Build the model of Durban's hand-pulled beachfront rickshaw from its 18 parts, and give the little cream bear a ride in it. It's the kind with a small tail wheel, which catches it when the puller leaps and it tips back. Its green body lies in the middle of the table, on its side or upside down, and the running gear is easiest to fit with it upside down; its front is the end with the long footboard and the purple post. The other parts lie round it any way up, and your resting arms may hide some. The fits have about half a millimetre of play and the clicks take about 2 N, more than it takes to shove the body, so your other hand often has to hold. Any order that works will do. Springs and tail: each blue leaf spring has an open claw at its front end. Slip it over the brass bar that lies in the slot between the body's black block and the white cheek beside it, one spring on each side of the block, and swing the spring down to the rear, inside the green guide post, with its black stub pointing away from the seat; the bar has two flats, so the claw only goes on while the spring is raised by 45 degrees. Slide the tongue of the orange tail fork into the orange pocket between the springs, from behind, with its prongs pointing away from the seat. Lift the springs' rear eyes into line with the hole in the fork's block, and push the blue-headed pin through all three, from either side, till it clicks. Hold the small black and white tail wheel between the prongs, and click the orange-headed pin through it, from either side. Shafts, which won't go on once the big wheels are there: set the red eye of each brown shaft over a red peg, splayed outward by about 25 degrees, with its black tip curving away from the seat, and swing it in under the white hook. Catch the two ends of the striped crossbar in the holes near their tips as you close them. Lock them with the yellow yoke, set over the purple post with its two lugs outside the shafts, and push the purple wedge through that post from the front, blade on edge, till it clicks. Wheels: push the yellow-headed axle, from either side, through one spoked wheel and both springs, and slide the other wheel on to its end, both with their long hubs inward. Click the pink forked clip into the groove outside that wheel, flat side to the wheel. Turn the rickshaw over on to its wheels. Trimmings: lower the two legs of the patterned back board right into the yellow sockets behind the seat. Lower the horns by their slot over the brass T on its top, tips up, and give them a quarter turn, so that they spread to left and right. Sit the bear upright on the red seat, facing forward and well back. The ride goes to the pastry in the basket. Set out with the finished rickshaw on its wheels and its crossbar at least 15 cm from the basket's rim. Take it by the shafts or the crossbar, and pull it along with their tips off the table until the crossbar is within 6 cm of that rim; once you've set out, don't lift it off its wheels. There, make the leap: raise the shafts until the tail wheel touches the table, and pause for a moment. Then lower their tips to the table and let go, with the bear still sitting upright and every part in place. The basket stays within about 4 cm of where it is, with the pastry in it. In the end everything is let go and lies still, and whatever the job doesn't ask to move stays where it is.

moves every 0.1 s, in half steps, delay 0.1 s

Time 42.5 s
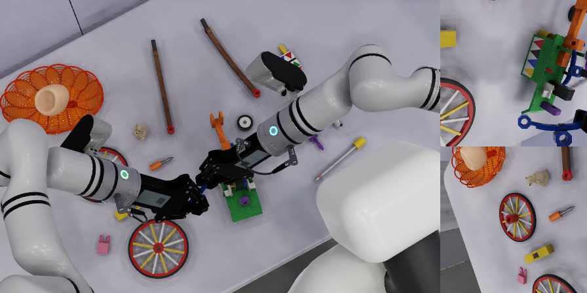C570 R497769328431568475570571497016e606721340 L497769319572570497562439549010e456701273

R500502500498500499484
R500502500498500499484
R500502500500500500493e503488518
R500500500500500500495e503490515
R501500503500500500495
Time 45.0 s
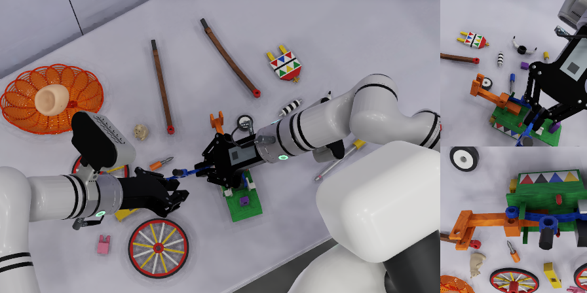C570 R495772335427568495513507401006e602729320 L489761324562574526557480420019e453705253

R493498500478528501495e508498507 L490502510567554536500e519528463
R496498502490512501495 L493502512567554539500e522530462
L494504510565554540500
L491502511562554545500
Re514492531 L490500513561552547500
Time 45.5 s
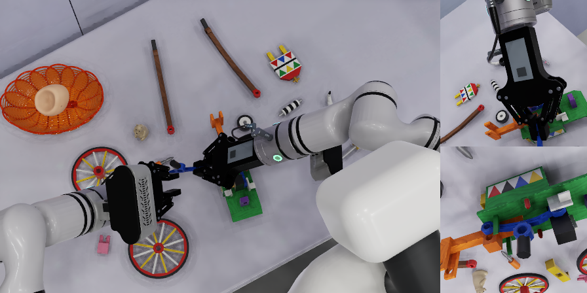C570 R494772335427568498496493400006e603729320 L487761327554574540509542410019e456710244

Re516490537 L493500512559552550500
L491502511558552552500
L491500511556552555500
L492502509552550558500
L495502509543544553500e531520470
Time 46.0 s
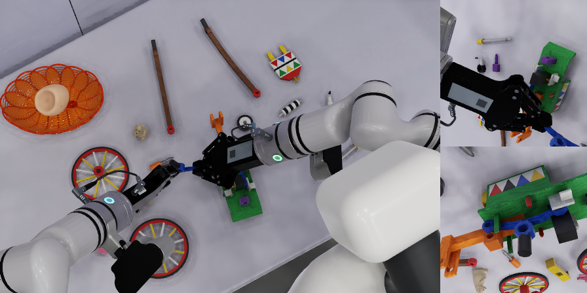C570 R494772335426568498496493400006e604728323 L485761330542571557437568463019e462713234

L494504506537536547500e531518474
L496500507528526535500
L498502503518518524500
L498500503509508512500
hold
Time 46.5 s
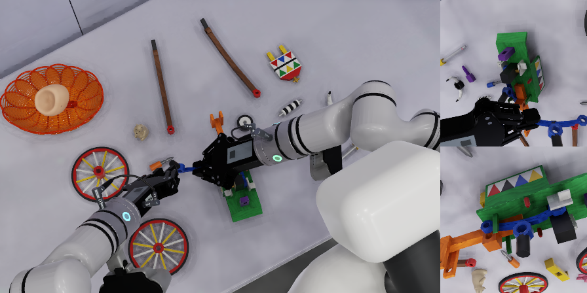C570 R494772335426568498496493400006e605728324 L483761331536568564412547499019e466716228

hold
hold
L506512510
L510524519498500499500
L511528525
L512524528
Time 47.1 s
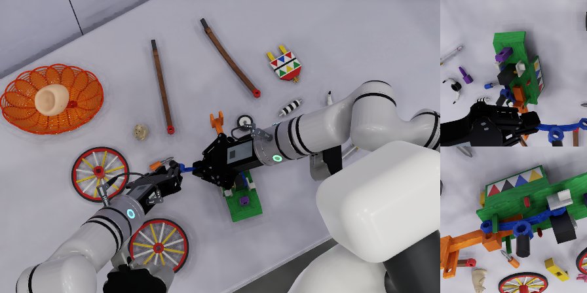C570 R494772335426568498496493400006e605728324 L484764333535568564412547499019e467717230

L511514518
L505504507
hold
hold
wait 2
L499502502500500500481
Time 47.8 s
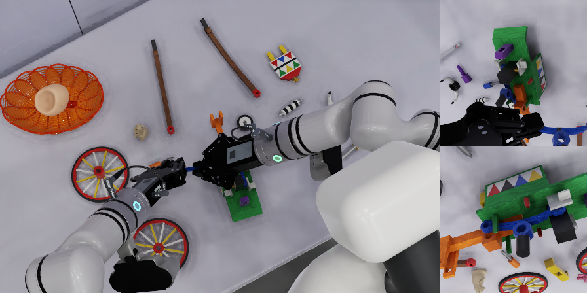C570 R494772335426568498496493400006e605728324 L486767336535568565412547499019e468719233

L501502503500500500481
L502500501500500500490
L500500500500500500491
L500500500500500500491
hold
R500498500500500500514
R500498500500500500510
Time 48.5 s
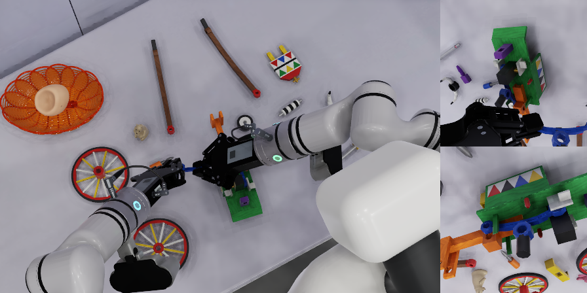C570 R494772335426568498496493400007e605728324 L486767337535568564412547499010e468719233

R512490500500500500507
R521482500
R535472504
R544466504
R555464504498498492500 L513502498511518513490
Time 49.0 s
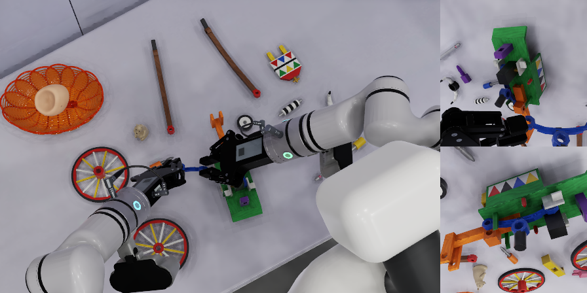C570 R498767335426567497497493400015e608727326 L486767337535568564412547499010e468719233

R565466503496494484500 L525506496522536529490
R570460503495488481500 L537510492534554541490
R572458503493486480500e487482546 L546510492544566551490
R559466502496490484500e481490528 L547512490548564553490
R542474495495492488500 L547512490549562551490
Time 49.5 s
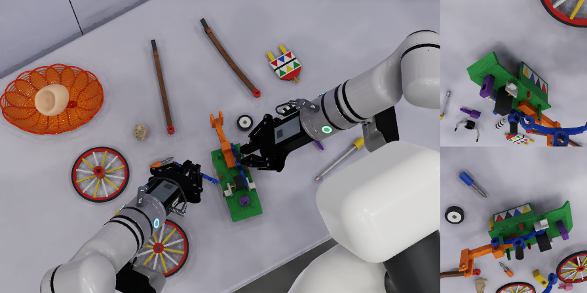C570 R514757336436576489502488401015e609724335 L494769335542562566413505549010e471719229

R521486496499494495500 L547512490551560552490
R507496504e489504496 L549510491552560553490
Re486510485 L544510491546550545490
L536508493541542537490
L526506494531528527490
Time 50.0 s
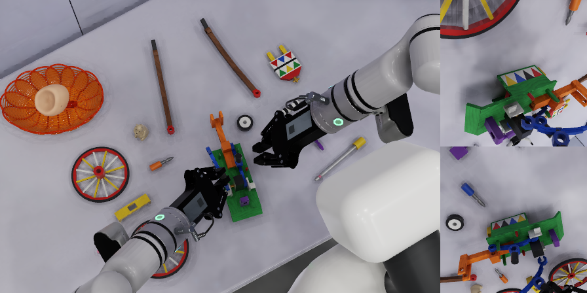C570 R518754335439578486505486401015e607723336 L506771333550553568463442573010e475721225

L520504498523520520490e523512497
L510502499510510510490
hold
hold
hold
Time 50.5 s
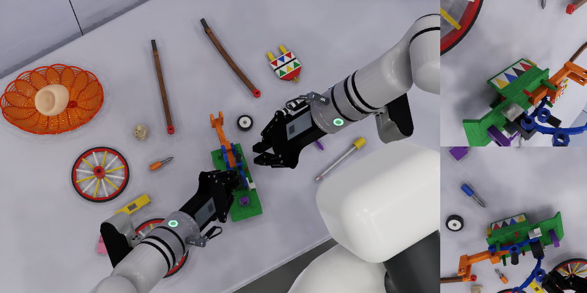C570 R518754335440578487504486401015e607723336 L510772333552551568479430568011e479722225

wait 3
L503502499
L504502500502498501490
L504504500
L504506500
L500508500
L500510500
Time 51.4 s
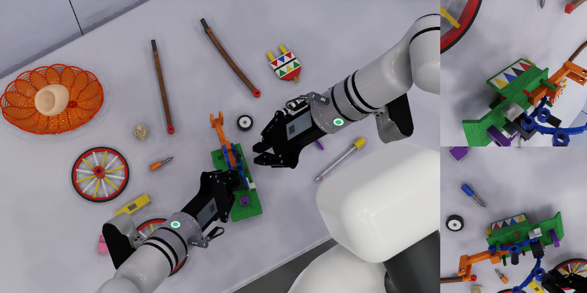C570 R518754335440578486504486401015e607723336 L510772333552550569480429567011e480723224

L500510500
L502508501
L502510501
L500514500
L500514500
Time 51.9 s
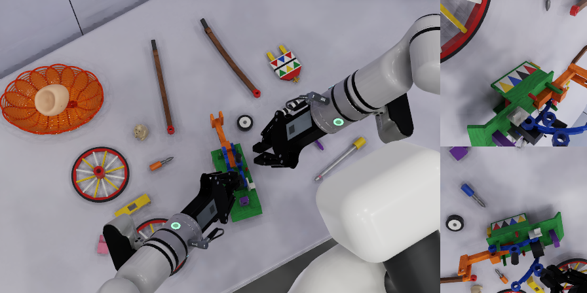C570 R518754335440578486504486401015e607723336 L510775333552551569480429567011e480723225

L500512500
L502508501
hold
hold
hold
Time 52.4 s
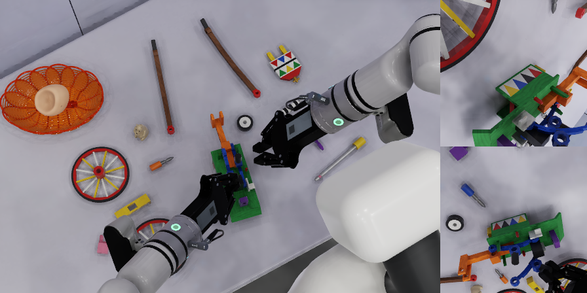C570 R518754335440578487504486401015e607723336 L510777333552551569479429567011e480723226

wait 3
L498500503486500492490
L493500508474498485490
L491502511469502489490
L490502513469502494490
L492504514469504494490
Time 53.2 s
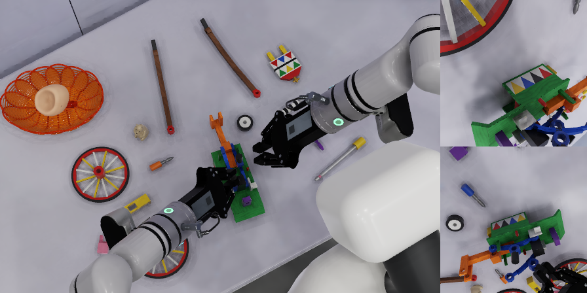C570 R518754335440578487504486401015e607723336 L509777335556557560471445579011e473722233

L492504514469502494490
L493504512467502493490
L493506512469504494490
L493506512469502494490
L492506509472502496490
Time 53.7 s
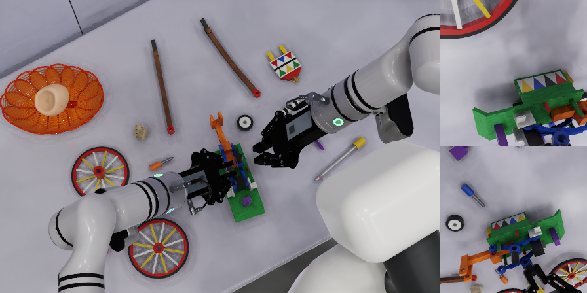C570 R518754335440578487504486401015e607723336 L509778338562567542468473591010e464717251

L493504508481502496491
L494504506483504497491
L496504507481504496491
L496504507481506496491
L498506508480506495491
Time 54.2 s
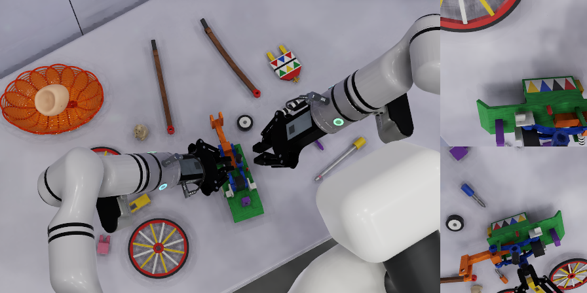C570 R518754335440578487504486401015e607723336 L508779340566570527470492595010e462712265

L499504506488504497491
hold
hold
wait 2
R504508505514482499500
R507516511528462500500
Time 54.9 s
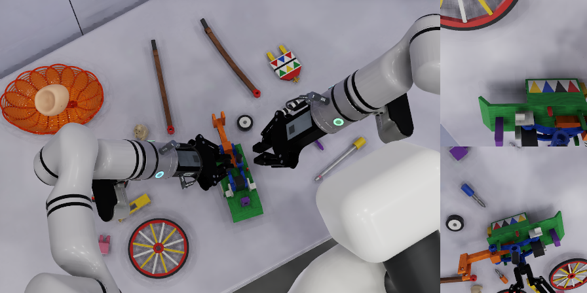C570 R518755335440579487507489401015e607723337 L508780341568571521472499596010e463709274

R511526520542442499500
R514534524551428500500
R514536527553422501500
R515534530551422500500
R515534530548422500500
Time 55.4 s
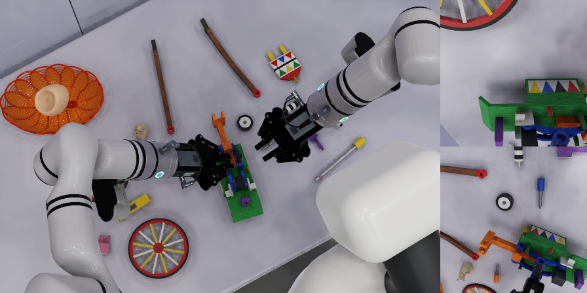C570 R521762340447584486562527427015e610717345 L508780341568571521472499596010e463709274

R514534527547420499500e499474530
R514534527545420498511e492476526
R513532526542418499511
R513534526540416498508
R513534529538416499500
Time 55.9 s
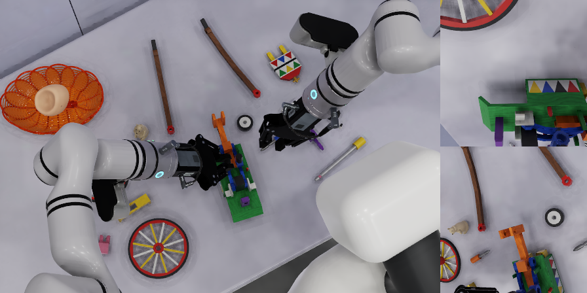C570 R525771346458590486590543506025e610710353 L508780341568571521472499596010e463709274

R512532528535416499500
R513532529535416499500e483480518
R513532526533414498500e480484514
R513534526532414497500
R511532525527412497500
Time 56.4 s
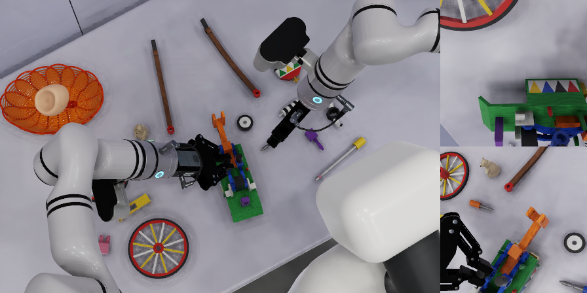C570 R529780352470594487552528581026e606703359 L508780341568571521472499596010e463709274

R513532529526412499500
R512532528523412500495
R513532526523410497495
R509526524518424497500
R505522519513434498500e473500498
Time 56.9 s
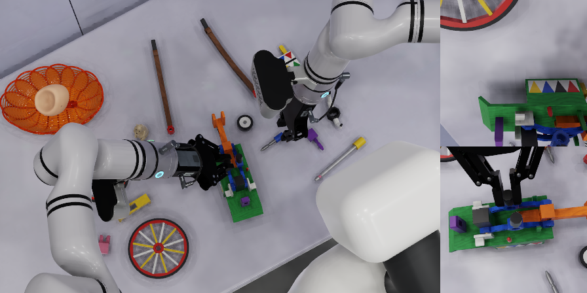C570 R533789358482598489473506596022e600699362 L508780341568571521472499596010e463709274

R504518514508452498500e481506496
R505514507505466499500
R502508504503482499500
hold
hold
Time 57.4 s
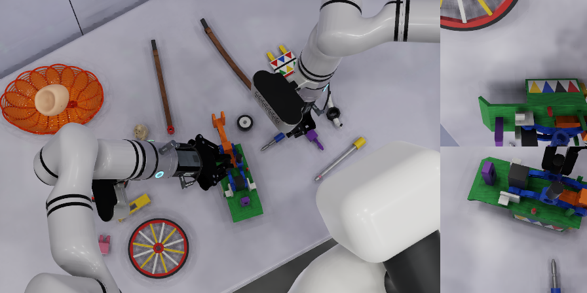C570 R534792361487599489443501582021e596699362 L508780341568571521472499596010e463709274

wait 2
R496520500
R493542496
R494542494
R497532494
R498518499
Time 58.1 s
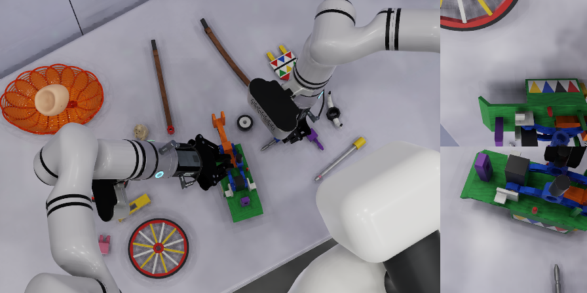C570 R533799360487599489442501582021e594701360 L508780341568571521472499596010e463709274

R500508500
hold
hold
hold
hold
R500502500500498500479
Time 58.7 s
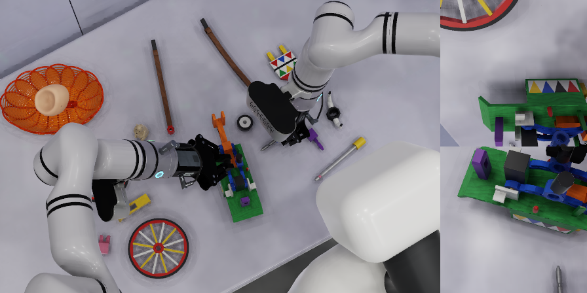C570 R533800360487599489443502582021e593702359 L508780341568571521472499596010e463709274

R500502500500498500479
R500500500500500500489
R500500500500500500491
R500500500500500500491
R500500500500500500491
R500492500
R500484500
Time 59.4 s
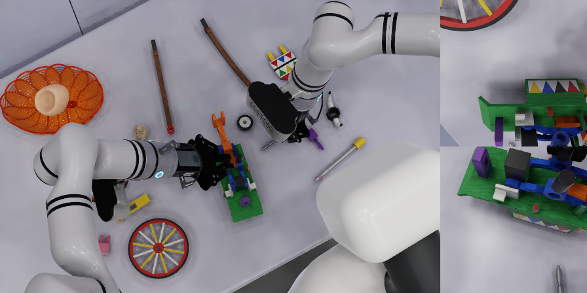C570 R533800360487599489442502582010e593702359 L508780341568571521472499596010e463709274

R502468501
R501458503
R490452497501510503491
R482450492500520504491
R469462486497532510491
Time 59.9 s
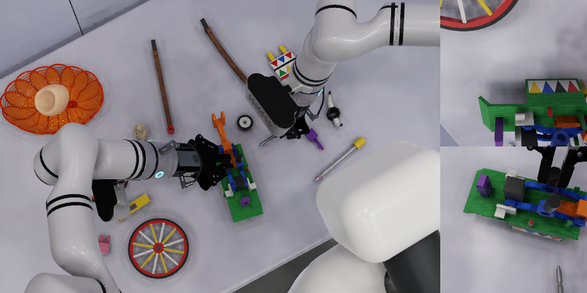C570 R531791359485598489447501585010e595700361 L508780341568571521472499596010e463709274

R461478484497542512491
R468502484497532510491
R477518484498520508491
R490516494498510503491
R498508496
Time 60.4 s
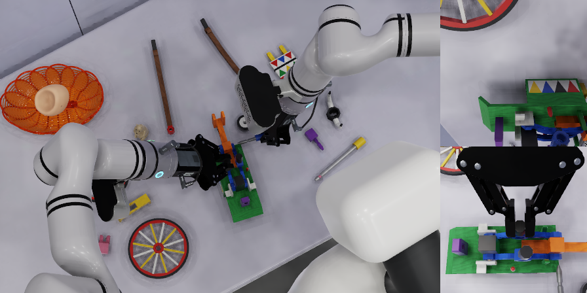C570 R523789356475597492471500596010e597702360 L508780341568571521472499596010e463709274

R500502500
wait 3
R498500499
R494502499
R494502499
R492500498
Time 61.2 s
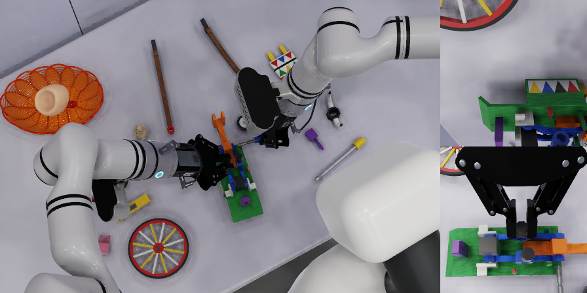C570 R523790355475596492471501596010e596703359 L508780341568571521472499596010e463709274

R492500498
R492500498
R491500499
R495496501
R499490502
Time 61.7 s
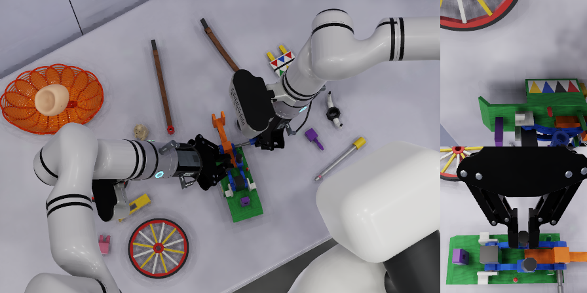C570 R521790354475596491471501596010e595703359 L508780341568571521472499596010e463709274

R502488501
R501486503
R499492502
R496496500
R496500500
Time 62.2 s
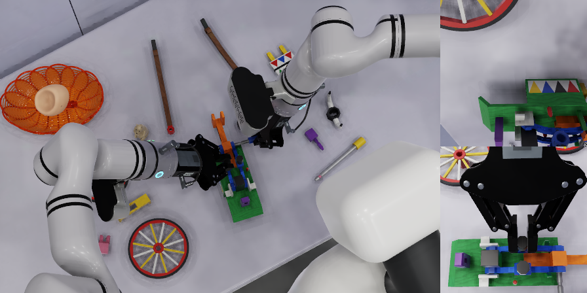C570 R520788354474596492471501596010e594702360 L508780341568571521472499596010e463709274

R494502499
hold
hold
hold
hold
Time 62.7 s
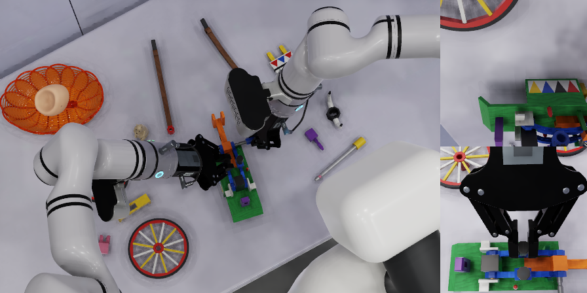C570 R519788354475596492471501596010e593702359 L508780341568571521472499596010e463709274

R496500500500500500507
R492500498
R489500496
R486500496
R486500496
R486498496
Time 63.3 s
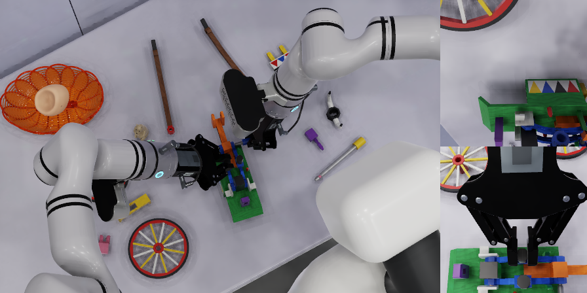C570 R517788353475596492471501596011e591702359 L508780341568571521472499596010e463709274

R486498496
R487500495498500503500
R485500494
R487500495
R489498496
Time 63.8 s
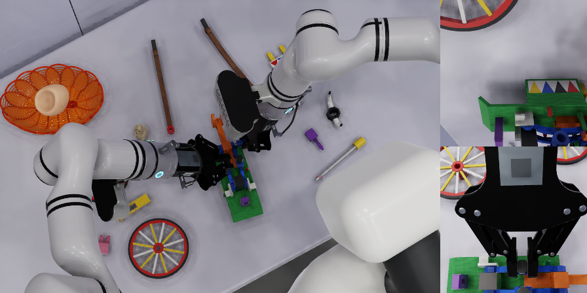C570 R515788353475596491471501596010e589702359 L508780341568571521472499596010e463709274

R489498496
R489496496
R491496495
R491496495
R491496495
R491496495
R491496495
R491496495
R493498496
R493498496
R493498496
R493498496
R493498496
R493498496
R493498496
R493498496
R493498496
R489496496499498502508
R484496495499496502500
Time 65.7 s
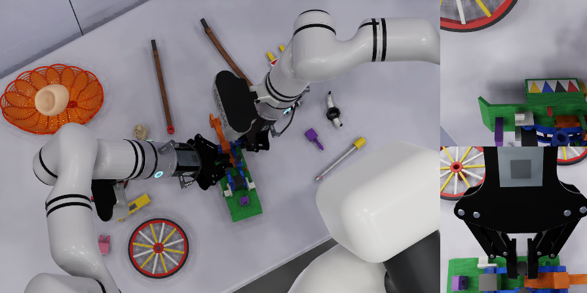C570 R515788353475596491471501596010e588702358 L507780341568571521472499596010e463709274

R485496494
R490496494 L504500498
R491496492 L504500498
R491496492 L504500498
R491496495 L504500498
R492496493 L504500498
R492496493 L504500498
R492496493 L504500498
R492496493 L504500498
R492496493 L504500498
R492496493 L504500498
R492496493 L504500498
R492496493 L504500498
R492496493 L501500498
R492496493 L500502500498500499491
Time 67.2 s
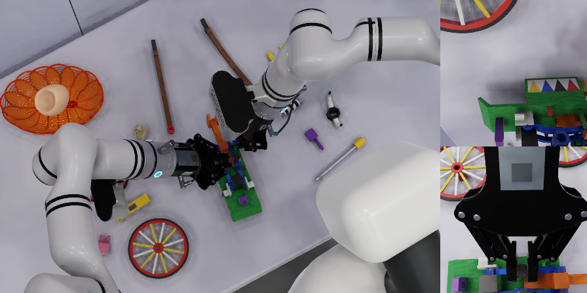C570 R514788353475596491469501595010e587702358 L507780341567571521471499596010e463709274

R492496493
R494498494
R494498494
R494498494
R494498494
R494498494
R494498494
R494498494
R494498494
R494498494
R494498494
R494498494
R494498494
R490498494499496502500
R484498495499492502500
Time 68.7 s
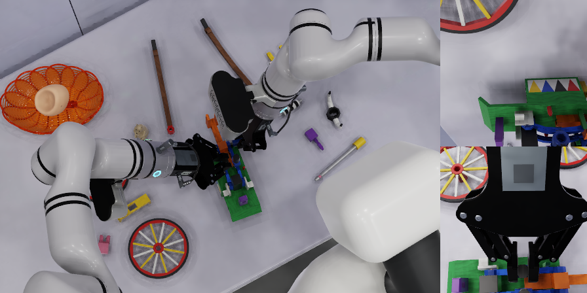C570 R513788353475596491469501595010e587702358 L507780341568571521471499596010e463709274

R485498494
R488496493
R498498496
R498498496
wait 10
R499498497499500502514 L503500499500500500514
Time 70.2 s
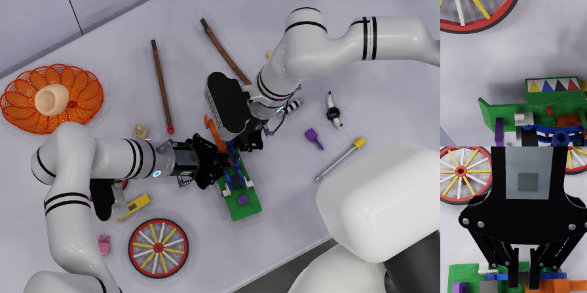C570 R511788353474596490466501594011e585701358 L507780341568571521471499596010e463708274

R499498497499500502510 L503500499500500500510
R503490499500500500506 L497492498498500499507
R519488511 L494482494
R520470514 L479470492
R522462517 L473462491
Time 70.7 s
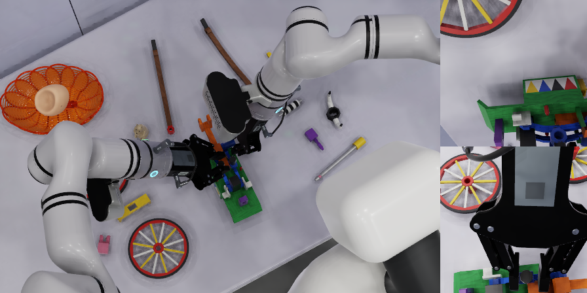C570 R510785351473596489466501594021e586701359 L505780341567571520471500596019e463708274

R525474528501512510500 L473462510510494499500
R528490539500522523500 L477464528517486498500
R543520557498534536518 L471456546524478498500
R548538565495540545518 L463448555531472499500
R554560559492538542513 L464452553530474501500
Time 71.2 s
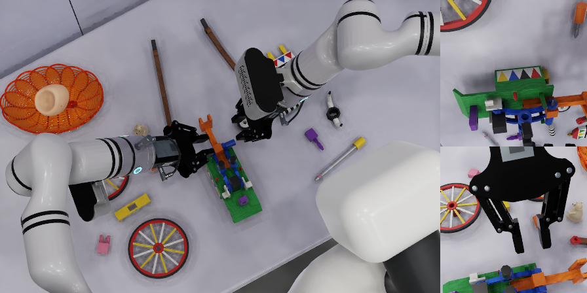C570 R513780357450586492481497598031e605705357 L498769347564567537461487591019e459708266

R548568549491532536500 L469462542523478500500
R536560530490524525500 L477470531517484498500
R528550519491520516500e520532449 L484476523514488499500
R513528505494508506500 L494486510507494500500
R512518500496504500500 L501492503
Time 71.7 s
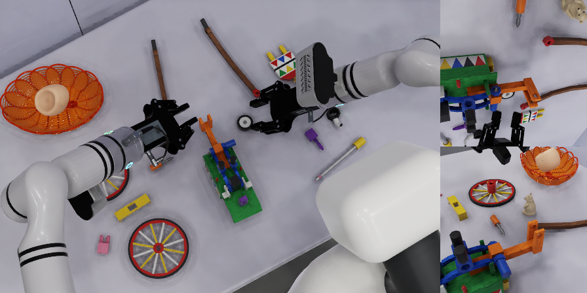C570 R520792367429570501501500600039e623715342 L491761356556560557448472581019e459711258

R506506497 L503496499
R510508499 L503496499
R512508500 L502496501
R512508500 L502496501
R510508499
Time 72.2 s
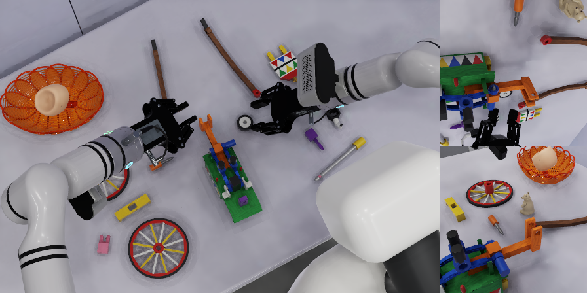C570 R520792366428570500502502600039e623716341 L491761356556559558447471580019e459711257

R507506500
R504504500
R503502499
hold
hold
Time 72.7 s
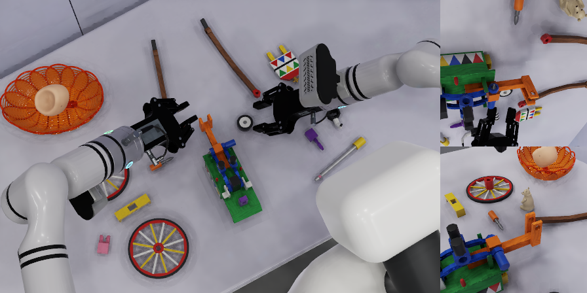C570 R521793366429570500502501600039e623716341 L491761356556559558447472580019e459711257

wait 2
R488512500
R478526501
R475522499
R476512498
R479510500
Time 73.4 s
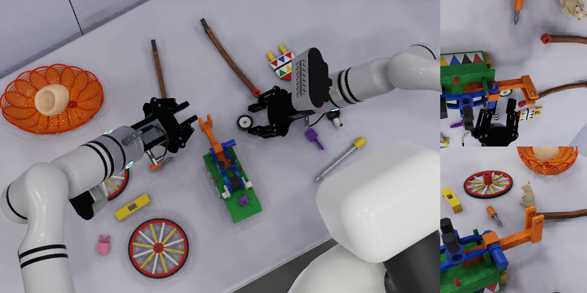C570 R518797367429571500502501600039e620718341 L491761356556559558447472580019e459711257

R481512501
R486506501
R490500501
R496498500
R497500501
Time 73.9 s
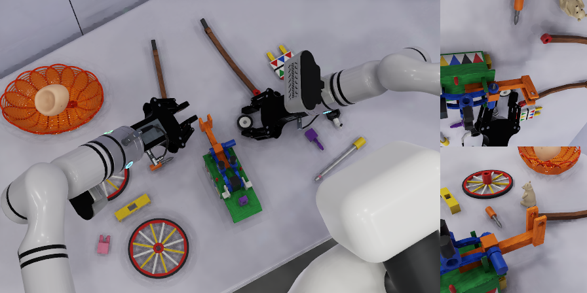C570 R516799367429571500502501600039e617719341 L491761356556559558447472580019e459711257

hold
R496500500
R497500501500500500461
R497500501500500500461
R499500502500500500472
R500500500500500500472
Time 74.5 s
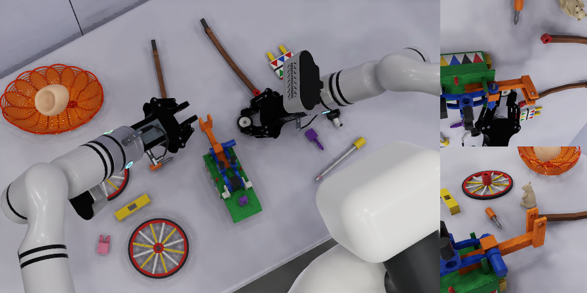C570 R515799367429571500502501600029e616718341 L491761356556559558447472580019e459711257

R500500500500500500472
hold
R500492500
R500484500
R500470500
R503462499
R500454500482516499490
R496454500463532497490
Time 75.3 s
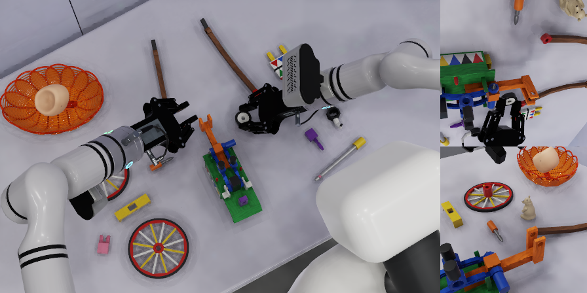C570 R515792366429570500505505600029e618717343 L491761356556559558447472580019e459711257

R487446499445546496490
R481442496431556495490
R480446495427560495490
R480454495426560492490
R477460491425560489490
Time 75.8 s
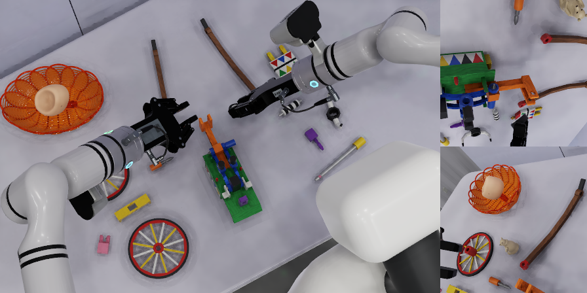C570 R511779366430571493551556566029e615715347 L491761356556559558447472580019e459711257

R475466490425560489490e459504506
R477474489426560487490e458508501
R478482487426560485490
R477490489427560483490
R475492490428562481490
